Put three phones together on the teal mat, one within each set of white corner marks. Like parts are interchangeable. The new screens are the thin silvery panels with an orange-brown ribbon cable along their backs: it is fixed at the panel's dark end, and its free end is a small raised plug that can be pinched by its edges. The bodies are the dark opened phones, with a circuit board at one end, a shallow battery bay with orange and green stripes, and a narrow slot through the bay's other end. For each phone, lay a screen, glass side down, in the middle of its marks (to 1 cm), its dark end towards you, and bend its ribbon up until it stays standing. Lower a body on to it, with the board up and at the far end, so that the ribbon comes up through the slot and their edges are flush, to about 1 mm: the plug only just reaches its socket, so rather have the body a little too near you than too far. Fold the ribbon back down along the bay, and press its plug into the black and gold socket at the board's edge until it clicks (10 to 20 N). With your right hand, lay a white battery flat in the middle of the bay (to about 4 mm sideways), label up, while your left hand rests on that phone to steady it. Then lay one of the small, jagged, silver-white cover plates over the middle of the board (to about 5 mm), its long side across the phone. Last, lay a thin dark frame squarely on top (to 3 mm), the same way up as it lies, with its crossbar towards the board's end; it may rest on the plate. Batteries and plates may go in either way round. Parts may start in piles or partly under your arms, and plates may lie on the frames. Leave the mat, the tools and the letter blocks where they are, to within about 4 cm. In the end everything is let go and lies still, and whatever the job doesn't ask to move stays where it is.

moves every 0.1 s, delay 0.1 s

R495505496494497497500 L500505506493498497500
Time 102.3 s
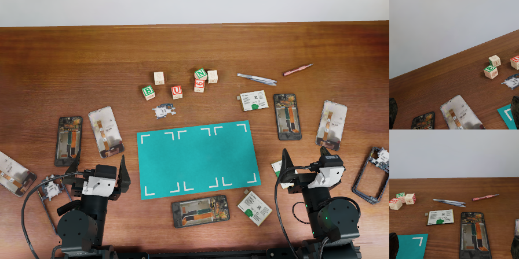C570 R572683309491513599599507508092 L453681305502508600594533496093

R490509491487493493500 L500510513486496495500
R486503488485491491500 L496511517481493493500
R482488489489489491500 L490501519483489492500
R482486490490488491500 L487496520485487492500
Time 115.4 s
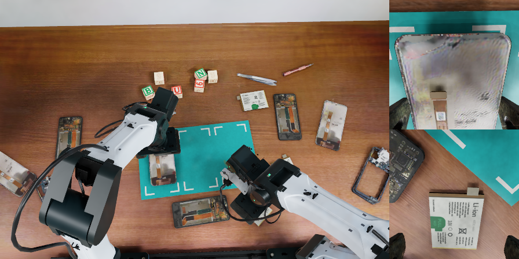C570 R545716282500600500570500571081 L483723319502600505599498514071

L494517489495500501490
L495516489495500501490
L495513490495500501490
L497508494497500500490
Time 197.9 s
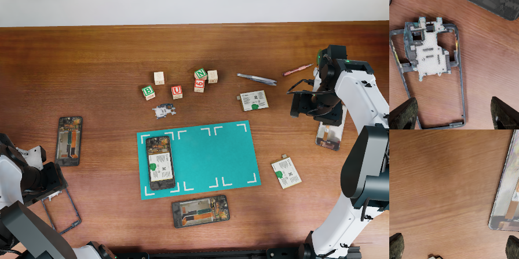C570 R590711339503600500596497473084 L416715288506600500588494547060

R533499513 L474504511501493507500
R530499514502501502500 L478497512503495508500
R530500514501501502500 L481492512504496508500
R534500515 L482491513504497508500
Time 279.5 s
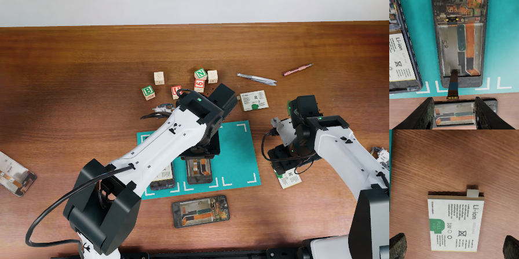C570 R571717309500600500593500536079 L508702309498600498600502507033

L502502478501496499478
L503508486501495499486
L500509492500495500500
L499508498500495500500
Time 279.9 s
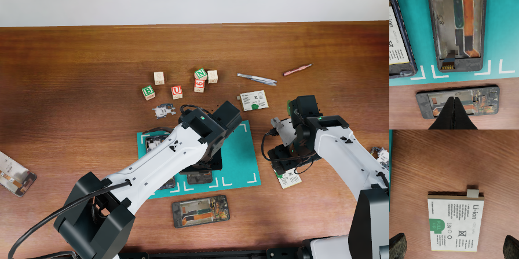C570 R571717309500600500593500536079 L509703300498600498600502507000

L499507503501496499500
L498508504501497500500
L497508504500497500500
L496508505500497501500
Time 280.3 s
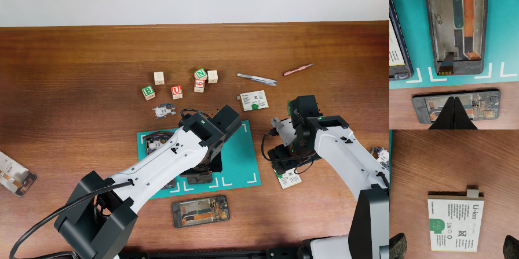C570 R571717309500600500593500536079 L510706300499600499600501508000

L496509505499497501500
L495511505499497501500
L495511504499497502500
L494509503498497502500
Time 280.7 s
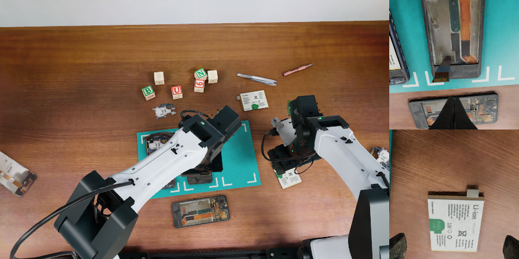C570 R571717309500600500593500536079 L510707301500600500600500508000

L495508503498497502500
L495507503498497502500
L495507503498497502500
L495507503498497502500
L496505503
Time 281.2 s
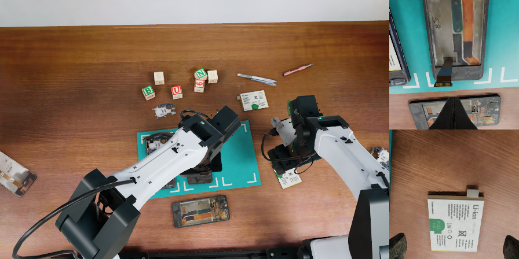C570 R571717309500600500593500536079 L510708301499600499600501509000

L498502502
hold
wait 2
L499507503
L499514505
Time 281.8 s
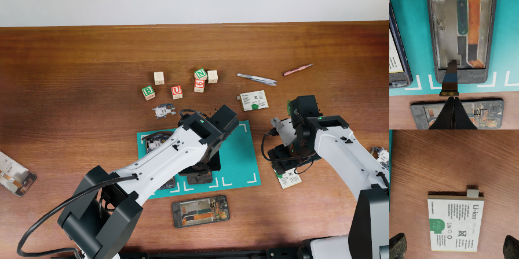C570 R571717309500600500593500536079 L509710302499600498599502510000

L498520507
L495523504
L495522505
L495520506
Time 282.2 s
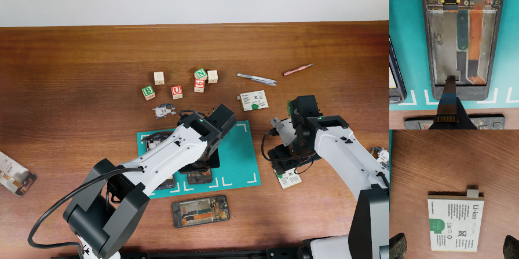C570 R571717309500600500593500536079 L509715305499600499599501513000

L497513504
L497512503
L498512502
L498513502
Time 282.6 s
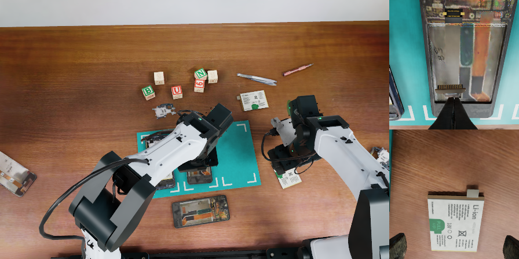C570 R571717309500600500593500536079 L508720307499600498599501513000

L497510500
L497509499
L498509499
L498511498
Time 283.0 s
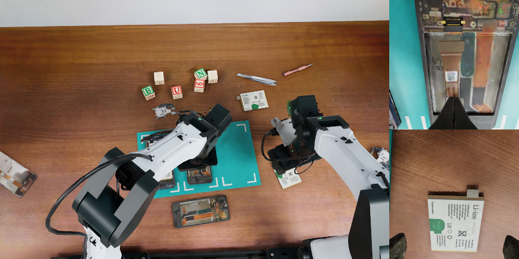C570 R571717309500600500593500536079 L508722308499600498599501513000

L498512498
L497509497
L497506498
L498503498
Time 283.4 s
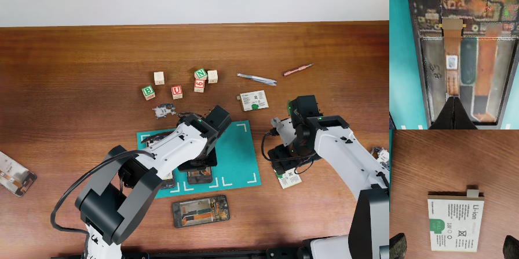C570 R571717309500600500593500536079 L508725308499600498599501513000

L498503498
L499503498
L499503498
L499502498
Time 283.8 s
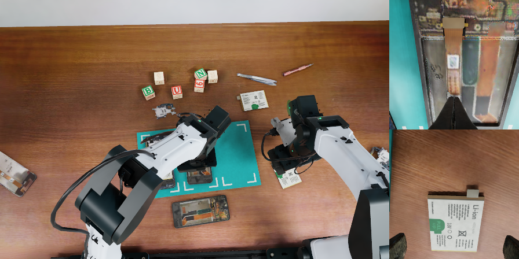C570 R571717309500600500593500536079 L508725308499600498599501512000

L499501499
hold
hold
hold
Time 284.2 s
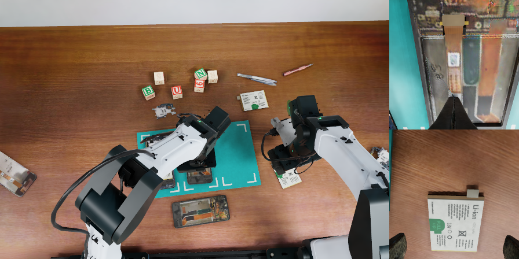C570 R571717309500600500593500536079 L507725307499600498599502511000

L507485505504500497500
L515469510507500494500
L510465511506499495500
L504462514505497496500
L500474522502498499500
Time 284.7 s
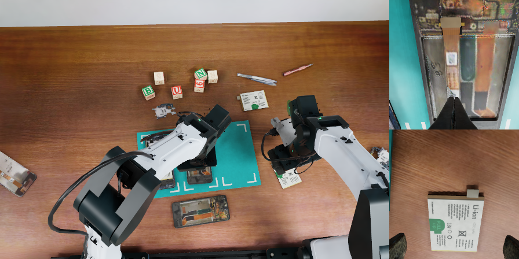C570 R571717309500600500593500536079 L508724308499600498599501511000

L497488530500498500500
L499494527
L499498524
L501494523
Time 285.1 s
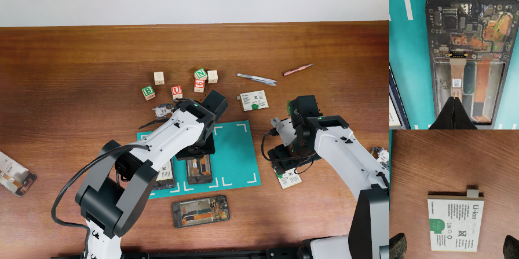C570 R571717309500600500593500536079 L506720314498600497599502513000

L503491527
L502491520
L503496514
L504500510
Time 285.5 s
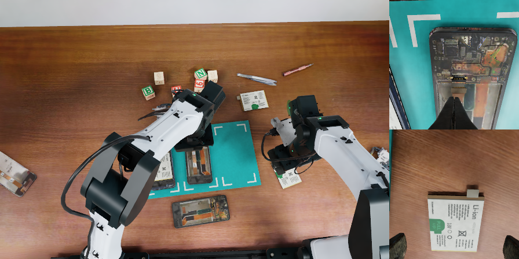C570 R571717309500600500593500536079 L506720320498600497599502513000

L504502509
L503502508
L504502508
L504502507
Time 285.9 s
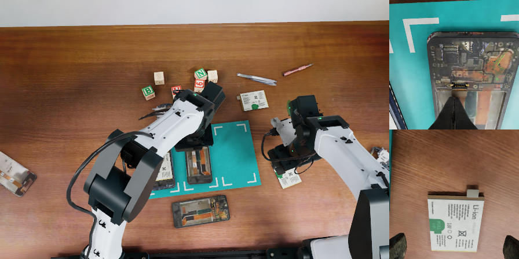C570 R571717309500600500593500536079 L506722321498600496599503512000

L503504505
L502504504
L501502502
L500501502
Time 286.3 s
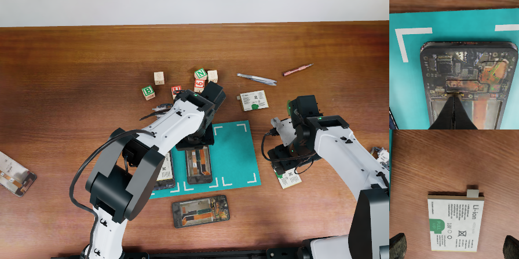C570 R571717309500600500593500536079 L506724322499600497599502512000

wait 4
L499504498499500501500
L497509495497500502500
L496513492496500502500
L494515490495500503500
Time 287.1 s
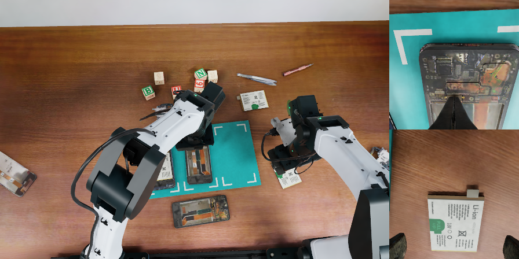C570 R571717309500600500593500536079 L506725322499600497599502512000

L494515490495500503500
L493518488494500504500
L492521486493500504500
L491523485493500505500
L491522485493500505500
L490524483492500505500
L489526482491500506500
L488529480491500506500
L487530480490500507500
L488529480490500507500
L488529480491500506500
L487530480490500507500
L488529480490500506500
L488529481491500506500
L487530480490500507500
L488529480491500506500
L488529480491500506500
R500511499 L491521485493500505500
R501523499 L494514490495500503500
R501529494 L497508495498500502500
R502531485495501500500 L500501498500500500500
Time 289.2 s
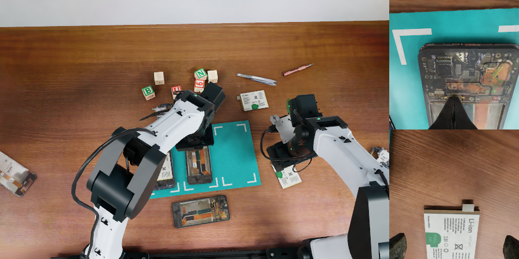C570 R571719312500600505593498536079 L506725322499600497599502512000

R502523486495501500500 L503489504502500498500
R502517488496501500500 L507476510505500496500
R502514490497501500500 L509468514508500495500
R502511490497501500500 L497465506509501497500
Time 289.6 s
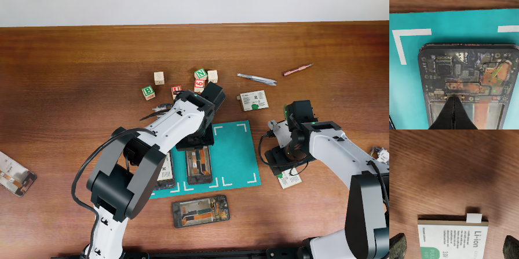C570 R571724311500600503593499536079 L506725322499600497599502512000

R502509489496501499500 L484465496509502499500
R502508489496501499500 L479470491508502501500
R502507490496501499500 L472479494513503502500
R502507490497501500500 L468485498519505502500
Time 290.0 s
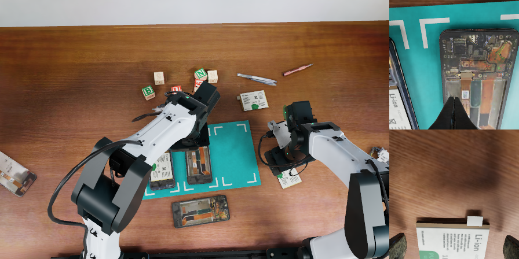C570 R571725311500600504593499536079 L503718320500600501599500511000

R501507490497501500500 L460484497522506503500
R501506491497501500500 L458481498524506503500
R501503495 L457481498525506503500
R501501498 L457482496524507504500
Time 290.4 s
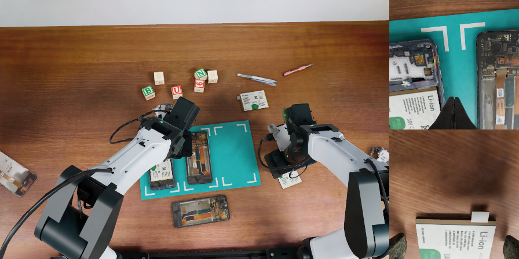C570 R571727309500600501594499535079 L492717319503597525600495505000

L457483495523507505500
L458484496523507505500
L461485496522507505500
L467487496519507505500
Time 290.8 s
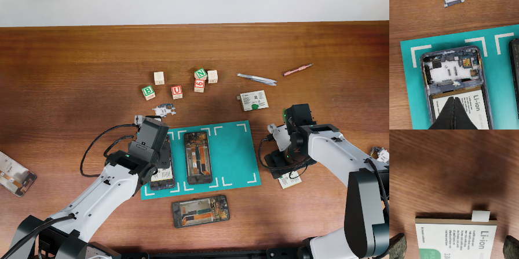C570 R571727308500600501594500535079 L480714317505588547600495500000

L473489496515506505500
L484492498509505503500
L489492498508505502500
L492492499508505501500
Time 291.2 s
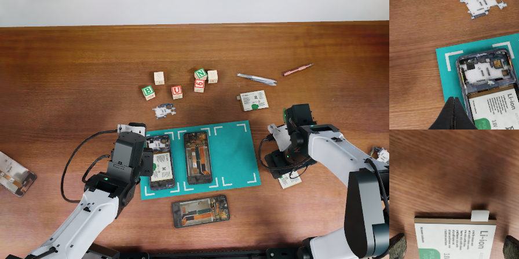C570 R572727308500600501594500535079 L469712316503579561600499496000

L492492498509504500500
L493492499508504500500
L494493499507504500500
L495492499507504499500
